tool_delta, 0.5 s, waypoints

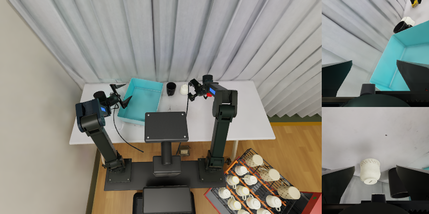R 236 910 583, -32 88 35, -81 -6 -58, 80. L -210 788 533, 71 16 69, 34 78 -53, 84. Camera 993, 0 88 47, 100 0 0

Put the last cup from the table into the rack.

R416488535504497493501 L500500500500500500501
